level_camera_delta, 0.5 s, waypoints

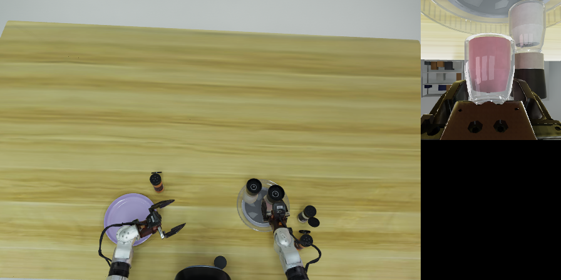R 233 1092 305, -7 41 91, -100 0 -7, 49. L -90 1053 249, 88 11 46, -46 0 89, 78. Camera 1218, 2 90 44, 100 -2 0

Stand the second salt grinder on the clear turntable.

R523519549501532501457 L501500500500500500501
